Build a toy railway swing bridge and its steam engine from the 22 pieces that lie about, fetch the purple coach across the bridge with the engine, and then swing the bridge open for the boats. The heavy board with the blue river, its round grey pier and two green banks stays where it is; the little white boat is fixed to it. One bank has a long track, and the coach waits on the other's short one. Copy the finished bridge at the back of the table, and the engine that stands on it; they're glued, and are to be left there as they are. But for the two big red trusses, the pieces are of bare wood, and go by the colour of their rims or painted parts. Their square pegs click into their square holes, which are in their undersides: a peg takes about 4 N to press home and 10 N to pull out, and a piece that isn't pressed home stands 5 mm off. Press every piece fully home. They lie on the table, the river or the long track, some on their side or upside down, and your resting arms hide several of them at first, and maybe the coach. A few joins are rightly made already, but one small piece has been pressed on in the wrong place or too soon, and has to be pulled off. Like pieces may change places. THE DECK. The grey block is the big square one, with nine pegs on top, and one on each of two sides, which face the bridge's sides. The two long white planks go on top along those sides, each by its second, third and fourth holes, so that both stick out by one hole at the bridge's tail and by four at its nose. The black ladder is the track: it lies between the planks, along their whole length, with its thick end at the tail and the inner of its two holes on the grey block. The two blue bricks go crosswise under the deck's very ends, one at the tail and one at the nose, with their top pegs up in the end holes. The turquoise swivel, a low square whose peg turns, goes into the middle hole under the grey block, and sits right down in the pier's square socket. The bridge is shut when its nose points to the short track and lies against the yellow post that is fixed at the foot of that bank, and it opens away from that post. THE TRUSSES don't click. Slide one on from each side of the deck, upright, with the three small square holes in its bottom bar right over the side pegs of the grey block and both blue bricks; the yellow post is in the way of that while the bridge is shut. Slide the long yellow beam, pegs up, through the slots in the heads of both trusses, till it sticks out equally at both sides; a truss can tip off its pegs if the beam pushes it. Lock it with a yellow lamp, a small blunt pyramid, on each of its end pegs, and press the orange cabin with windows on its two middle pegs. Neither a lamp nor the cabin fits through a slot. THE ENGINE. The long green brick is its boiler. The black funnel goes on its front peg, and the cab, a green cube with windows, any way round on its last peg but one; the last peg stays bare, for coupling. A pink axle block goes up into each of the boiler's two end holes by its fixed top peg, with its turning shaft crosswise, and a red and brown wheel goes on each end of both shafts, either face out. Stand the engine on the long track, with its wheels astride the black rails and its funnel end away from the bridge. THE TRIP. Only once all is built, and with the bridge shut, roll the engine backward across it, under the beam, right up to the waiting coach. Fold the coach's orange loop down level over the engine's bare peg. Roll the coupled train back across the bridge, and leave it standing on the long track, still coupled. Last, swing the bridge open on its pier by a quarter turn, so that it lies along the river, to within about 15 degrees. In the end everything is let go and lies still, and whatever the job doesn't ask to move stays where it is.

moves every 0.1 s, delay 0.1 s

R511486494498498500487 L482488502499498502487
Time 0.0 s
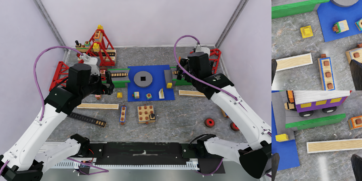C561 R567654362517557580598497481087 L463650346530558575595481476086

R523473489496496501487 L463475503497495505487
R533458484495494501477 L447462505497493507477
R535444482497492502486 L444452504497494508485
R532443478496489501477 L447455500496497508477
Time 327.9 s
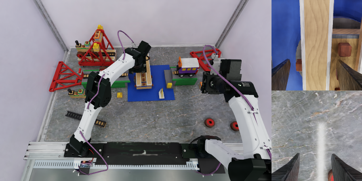C561 R583664345500577564600501499037 L501695395498587549600500504054

R473506492502495500500 L495472487
R473506494503496500500 L485470485501499498500
R464509493503493499500 L475463483502497497500
R472506495503495500500 L482463489504498496500
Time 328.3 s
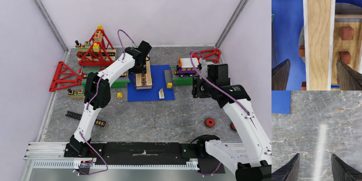C561 R572667342492577563599501511037 L499692390497589546600502503054

R474505497503496500500 L476466491505497496500
R473505497504496500500 L470475490505496496500
R464508495504494500500 L462482485503495497500
R473506496503495500500 L473481493505496496500
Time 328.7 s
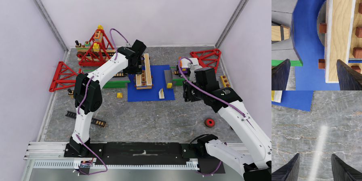C561 R561669339485577562598501522037 L492686383497589545600501505054

R474505498503497500506 L475476497508496495500
R472506499503497500506 L475476496509497495500
R462510496503494500505 L467479489507497496500
R472510497502495500500 L475480496507498496500
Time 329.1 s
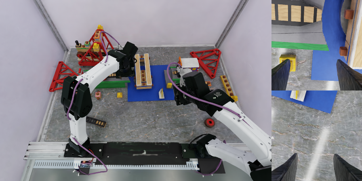C561 R551670336479576562595501531043 L482683378497589546600499509054

R473509498503496500500 L474478497508498496500
R471507499504496500500 L474480495508498496500
R461509497504493500500 L466483487506498497500
R470509498503495500500 L474484493506498498500
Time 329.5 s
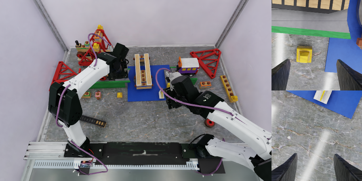C561 R540673334473575560591501541043 L473679373497588548599497512054

R472509499503496501507 L474481495507498498500
R470507499503496501507 L473483493507499498500
R460509496503493501505 L465486486506498499500
R469507498503494501500 L472486491506498499500
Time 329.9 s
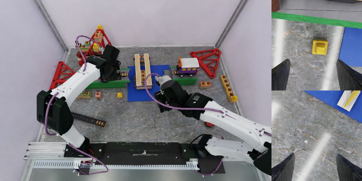C561 R530676331467575557587501549050 L464676368497587550599496514054

R468503500504495502500 L473483493508499499500
R465499500505494503500 L473485492507499499500
R455501497505491503500 L464489486506499500500
R449501495504489503506 L460485484507498501500
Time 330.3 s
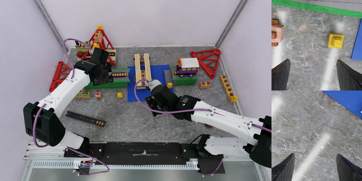C561 R521681328463576553582500557050 L455672363496585553598494517054

R448496498505490504506 L460483484507498501500
R447493499506490505500 L462483483507499501500
R446494498505489506500 L461486482505499502500
R446496496505488505500 L461489480504499503500
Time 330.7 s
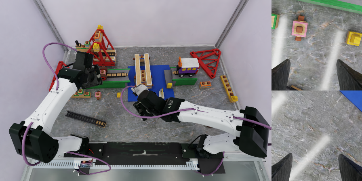C561 R507684325457576548575500567055 L443667358494581559598492521054

R446496495505487505500 L462490479503500503500
R445496494505486505500 L462491478503500504500
R444495493504485505500 L462491478503500504500
R444496493504485505500 L462492478503501504500
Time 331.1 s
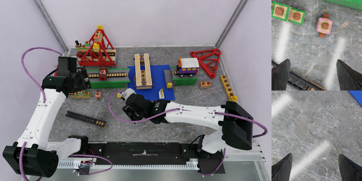C561 R493686323450575544566500575055 L430662351489578562597494525054

R444496491504485505500 L463492478503501504500
R445497490504484505500 L463492479503501505500
R445497489503484505500 L465492479503502505500
R445497490503484505500 L466491480503503505500
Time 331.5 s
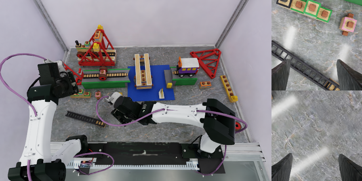C561 R478689320444574537556500583055 L417659343483574565595496530054

R445497489503484505500 L465492480503503505500
R447498489503485504500 L468492482502503505500
R460496491503488504500 L479494489502505504500
R466498492503489504500 L492497496501507503500
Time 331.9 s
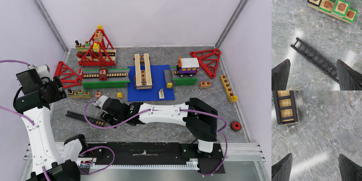C561 R464691317438573530545501590055 L405656336477572565594499534054

R471499493503490503500 L501497503502507502500
R470500494503491503500 L502497504502506501500
R471500494502492503500 L501497504502503501500
R476500493502493503500 L500497504502503501500
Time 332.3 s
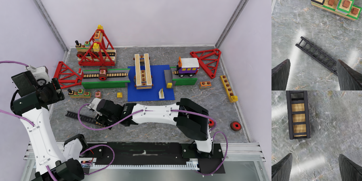C561 R457693316436572526538501593055 L404656335479572566595500530054

R479498494502494504500 L499497504
R481496495502494504500 L499497504
R481495496502494504500 L498498503
R480495496502494504500 L498498503
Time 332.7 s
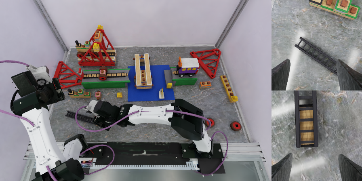C561 R454695315435572523534501594055 L404656335480572567596500528054

R480495496502495504500 L498498503
R483496496502495503500 L498498503
R486495496502496503500 L498498502
R489494497503497503500 L499499502
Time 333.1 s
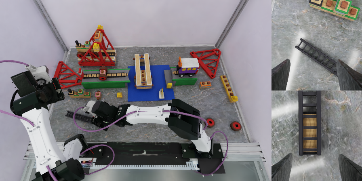C561 R451696315434572522532501595055 L404655335480571568596500528054

R490493497502497503500
R490493498502497503500
R490493498502497503500
R491494498502498503500
